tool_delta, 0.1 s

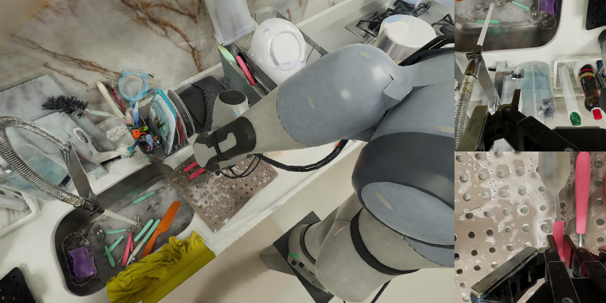R -33 756 317, -14 98 -12, -60 2 80, 14. L -450 420 -57, -29 88 38, -83 -3 -56, 88. Camera 1014, 0 90 44, 100 0 0

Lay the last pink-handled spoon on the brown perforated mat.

R496495519500499502486 L500500500500500500501
